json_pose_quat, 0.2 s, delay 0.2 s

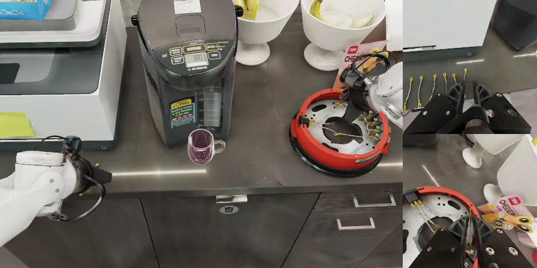R 648 -374 103, 64 9 -76, 66 -58 48, 1. L 487 241 49, 53 -12 -84, -15 -99 4, 13. Camera 17 12 869, 57 -3 -82, -6 -100 0
{"right": {"position": [0.648, -0.374, 0.103], "rotation": [0.117, 0.829, 0.441, 0.324], "gripper": 0.001}, "left": {"position": [0.487, 0.241, 0.049], "rotation": [0.042, 0.956, -0.067, 0.282], "gripper": 0.013}}

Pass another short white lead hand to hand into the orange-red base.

{"right": {"position": [0.651, -0.387, 0.091], "rotation": [0.133, 0.818, 0.456, 0.324], "gripper": 0.000}, "left": {"position": [0.487, 0.248, 0.036], "rotation": [0.029, 0.957, -0.075, 0.278], "gripper": 0.012}}
